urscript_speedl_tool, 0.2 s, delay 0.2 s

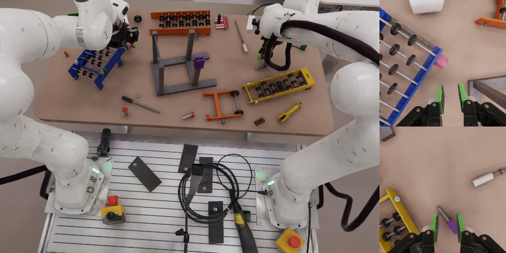R 307 932 731, -19 98 5, 24 0 97, 30. L -234 906 750, 18 96 23, 94 -23 23, 24. Camera 1010, 1 92 40, 100 -1 0

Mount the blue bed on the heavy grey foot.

speedl(in_tool([-0.067, -0.003, -0.004, 0.35, 0.34, -0.96]), a=5) # right
rq_move(164) # right
speedl(in_tool([0.001, -0.012, -0.015, 0.14, -0.14, -1.44]), a=5) # left
rq_move(182) # left
